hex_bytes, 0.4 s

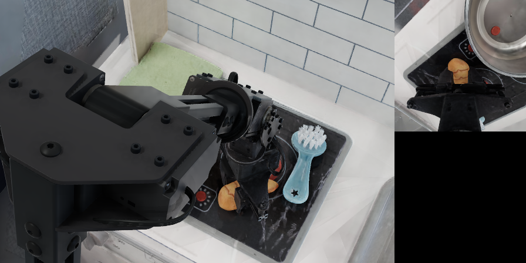R 47 596 311, 1 100 1, -39 0 92, 23. Camera 611, 0 84 55, 100 0 0

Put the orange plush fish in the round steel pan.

82480A5908147EF7E7D00
